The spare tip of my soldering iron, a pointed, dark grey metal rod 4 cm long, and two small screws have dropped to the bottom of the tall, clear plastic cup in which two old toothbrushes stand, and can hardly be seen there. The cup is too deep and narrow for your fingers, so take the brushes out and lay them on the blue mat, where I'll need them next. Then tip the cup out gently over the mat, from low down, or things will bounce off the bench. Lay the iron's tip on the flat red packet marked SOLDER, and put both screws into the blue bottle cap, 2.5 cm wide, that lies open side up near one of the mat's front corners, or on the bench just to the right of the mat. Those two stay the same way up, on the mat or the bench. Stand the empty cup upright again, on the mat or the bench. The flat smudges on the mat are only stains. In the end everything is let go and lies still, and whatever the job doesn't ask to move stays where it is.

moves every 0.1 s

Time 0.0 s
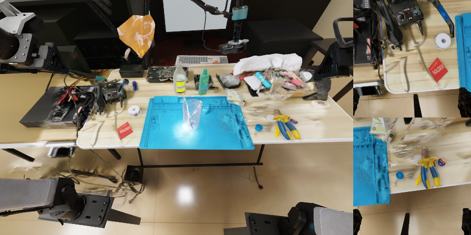C551 R586555317507587548599499487094 L407554336503587549600501491094

R486505504500498501460
R473510508501495501460
R470512509501495501463
R469510509503495500483
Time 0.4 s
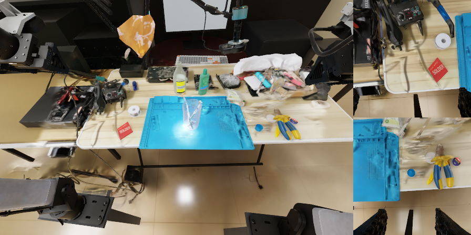C551 R578560319501589545600502494043 L407554336503587549600501491094

R469505509505496500491
R466504509506496500500
R465504510506495500500
R465505510506495501500
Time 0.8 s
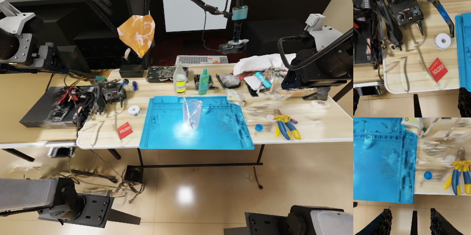C551 R565565322495589545600504503038 L407554336503587549600501491094

R463506511505495501500
R476502508505498500500
R476502509505497501500
R473506510504497501500
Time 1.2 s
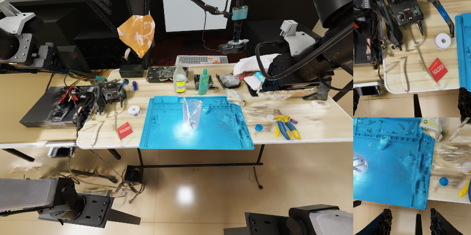C551 R555567324491588546599505510038 L407554336503587549600501491094

R464511511504494501500
R472508510503495501500
R473510512502496501500
R470512514502495501500
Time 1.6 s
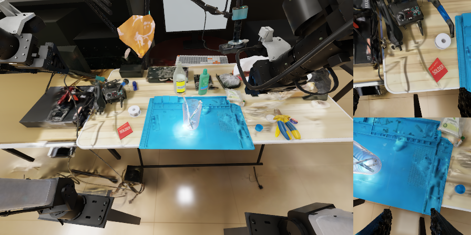C551 R545570326485588546598507518038 L407554336503587549600501491094

R461515513502493501500
R470513511502495500500
R471512512502495501500
R469512513502495501500
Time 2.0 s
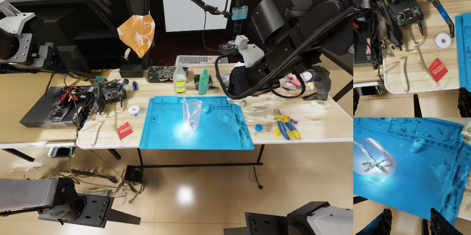C551 R534575328480588544596508527038 L407554336503587549600501491094

R464514512502493501500
R470513510502495501500
R475511509502496501500
R479509508501497500500
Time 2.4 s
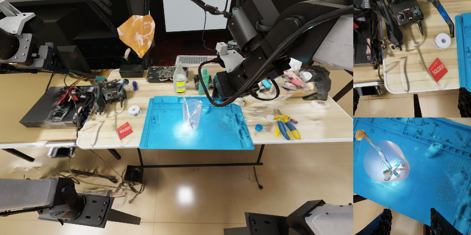C551 R525578329477588542594509533038 L407554336503587549600501491094

R480510507501496500500
R482509505500496500500
R485505505
R486503505501498500500
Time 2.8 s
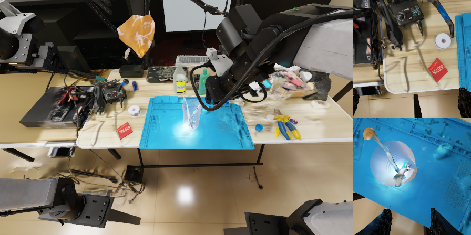C551 R520582330476588540593509537038 L407554336503587549600501491094

R486503504501498500500
R487502505501498501500
R488500506502498501500
R488499506502498501500
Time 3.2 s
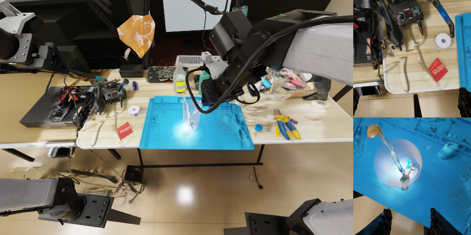C551 R518584330476589538592509538038 L407554336503587549600501491094

R489498505502498501500
R491496505503499501500
R493494505503499502500
R494493505503499502500
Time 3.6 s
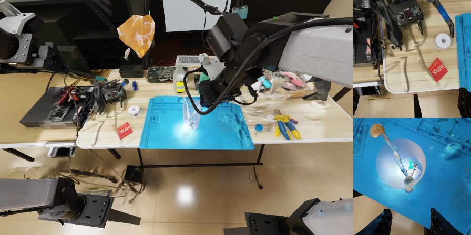C551 R516585330476589537592509539038 L407554336503587549600501491094

R495494505503500502500
R495494505503500501500
R495494504
R496495503
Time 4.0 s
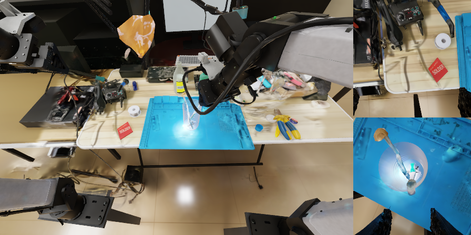C551 R515584330474589539591509540038 L407554336503587549600501491094

R498496503
R500499502
hold
hold
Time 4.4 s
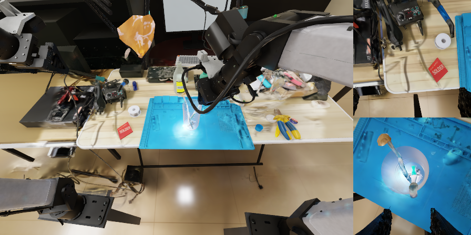C551 R515583331474588540591509540038 L407554336503587549600501491094

hold
hold
hold
R496513507
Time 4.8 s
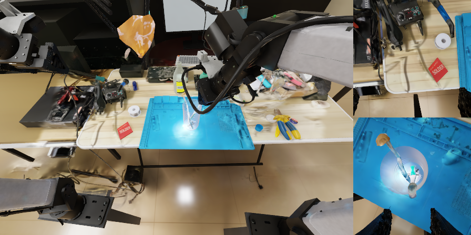C551 R515584331475588540592509539038 L407554336503587549600501491094

R492526513
R493526512
R494530509
R495529507
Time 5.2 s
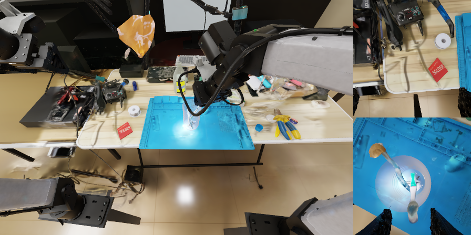C551 R512589336474588541592509539038 L407554336503587549600501491094

R497523505
R499518501
R501511498
R502509496
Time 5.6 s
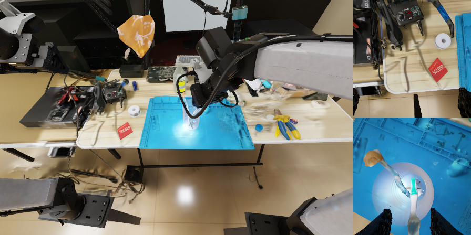C551 R511592338474587541591509539038 L407554336503587549600501491094

R503510495498499499495
R503510495497499499495
R503509495497499499492
R502505496498500500492
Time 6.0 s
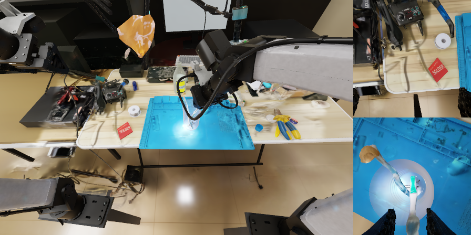C551 R511593337474588541592509539031 L407554336503587549600501491094

R502504497499500500492
R501502498499500500492
R500498500500500501492
R500497501500500501492
